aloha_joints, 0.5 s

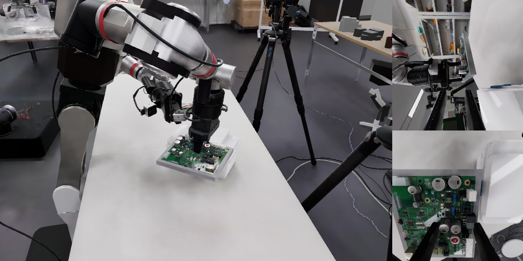R joints -80 -79 89 -116 98 -57 3, 278 -239 202, -9 8 -99, 57 82 1, 61. L joints -14 25 -43 -100 -65 -31 109, 216 -93 229, 20 -97 -10, 1 10 -99, 30. Camera 124 -1061 749, 14 85 -51, 99 -16 0
[-0.250, 0.443, -0.752, -1.737, -1.141, -0.534, 1.910, 0.34, -1.389, -1.380, 1.545, -2.024, 1.702, -0.998, 0.044, 0.70]

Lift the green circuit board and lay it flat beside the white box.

[-0.230, 0.484, -0.737, -1.779, -1.131, -0.542, 1.898, 0.36, -1.339, -1.335, 1.576, -1.959, 1.741, -0.954, 0.019, 0.45]
